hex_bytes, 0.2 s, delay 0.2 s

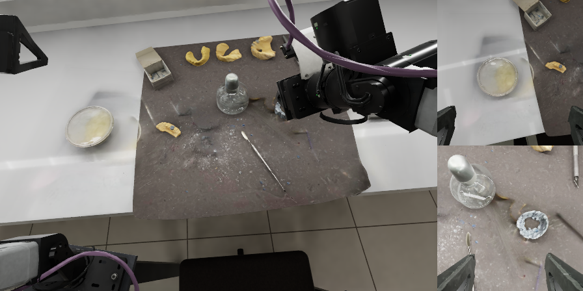R 117 409 298, -23 80 55, 93 2 36, 54. L -320 258 272, 7 89 46, 99 0 -15, 90. Camera 566, -6 90 42, 100 7 0

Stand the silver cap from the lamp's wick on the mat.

85475D8F483E8377A666D800800800800800800000
